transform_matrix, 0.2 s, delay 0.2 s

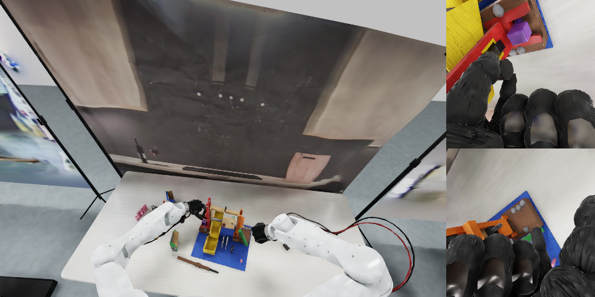R 413 -244 203, 28 -46 -84, -17 -89 43, 53, tips -17 -108 188, -18 -178 187, -4 -125 121, 9 -127 110, 20 -126 101. L 519 90 134, -32 -66 -68, 95 -18 -27, 15, tips 9 124 183, 0 161 181, 1 125 124, 13 124 111, 23 124 101. Camera -57 -39 1274, 71 3 -71, 5 -100 1
right matrix: 0.944 -0.167 0.284 0.413 -0.018 -0.887 -0.462 -0.244 0.329 0.431 -0.840 0.203; gripper: 0.053; thumb: -0.017 -0.108 0.188; index: -0.018 -0.178 0.187; middle: -0.004 -0.125 0.121; ring: 0.009 -0.127 0.110; little: 0.020 -0.126 0.101
left matrix: -0.052 0.946 -0.320 0.519 0.732 -0.182 -0.656 0.090 -0.679 -0.268 -0.684 0.134; gripper: 0.015; thumb: 0.009 0.124 0.183; index: 0.000 0.161 0.181; middle: 0.001 0.125 0.124; ring: 0.013 0.124 0.111; little: 0.023 0.124 0.101

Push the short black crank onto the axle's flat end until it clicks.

right matrix: 0.909 -0.382 0.164 0.417 -0.306 -0.881 -0.360 -0.291 0.282 0.278 -0.918 0.198; gripper: 0.052; thumb: -0.018 -0.108 0.188; little: 0.020 -0.126 0.100
left matrix: -0.235 0.829 -0.508 0.522 0.768 -0.162 -0.620 0.090 -0.596 -0.536 -0.598 0.134; gripper: 0.000; thumb: 0.008 0.124 0.183; index: 0.000 0.162 0.182
